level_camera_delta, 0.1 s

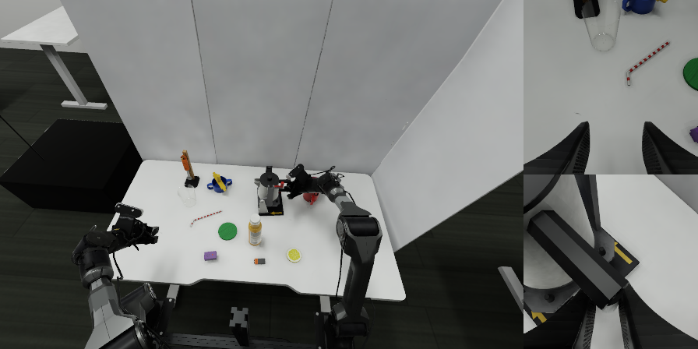R 143 820 605, -54 71 46, 65 0 76, 16. L -345 721 351, 19 77 61, 96 -2 -27, 37. Camera 938, 3 77 63, 100 -3 0

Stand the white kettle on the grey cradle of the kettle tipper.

R502501500500500500484 L500500500500500500501
